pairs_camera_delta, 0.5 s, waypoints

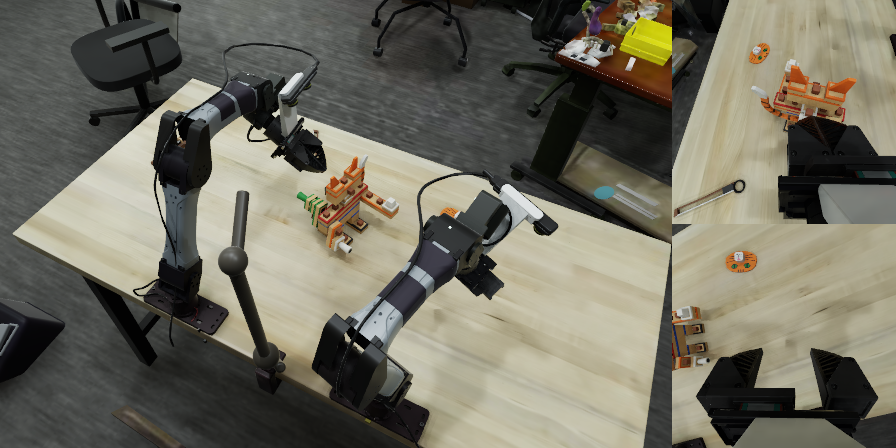R 258 85 1034, 29 22 93, 66 66 -36, 77. L -34 -137 1230, 76 61 20, -42 72 -56, 0. Camera 1064, 0 -63 -78

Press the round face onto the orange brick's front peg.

R: position x=+0 y=+1 z=+1 rotation rx=+0.3 ry=-0.1 rz=+0.3 grip=+1 | L: position x=+13 y=+16 z=+1 rotation rx=-0.8 ry=+0.0 rz=+0.2
